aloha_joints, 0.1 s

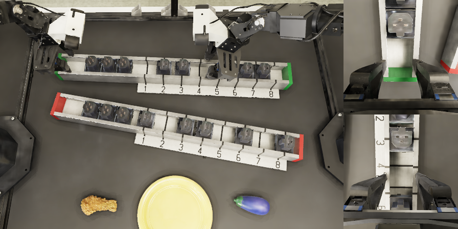R joints -35 13 22 20 38 -46, 222 -86 66, 2 41 -91, 100 -6 -1, 51. L joints 59 -3 41 -12 47 70, 245 288 57, 0 -19 -98, -100 5 -1, 45. Camera -119 10 684, 32 0 -95, -1 -100 -1
[1.023, -0.054, 0.707, -0.201, 0.825, 1.219, 0.70, -0.617, 0.233, 0.377, 0.343, 0.657, -0.810, 0.81]

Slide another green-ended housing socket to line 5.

[1.022, -0.047, 0.724, -0.190, 0.831, 1.217, 0.70, -0.675, 0.125, 0.507, 0.389, 0.631, -0.899, 0.82]
